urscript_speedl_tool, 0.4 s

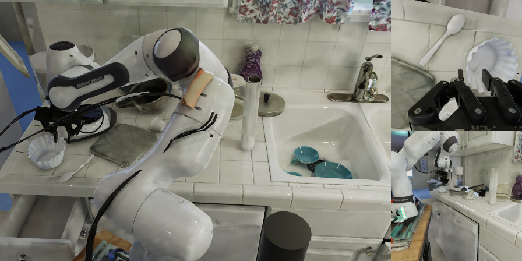R -442 813 981, -20 98 -1, -98 -20 -7, 38. Camera 1095, 0 62 78, 100 0 0

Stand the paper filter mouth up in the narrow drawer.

speedl(in_tool([0.000, 0.000, 0.000, 0.00, 0.00, 0.00]), a=5)
rq_move(144)
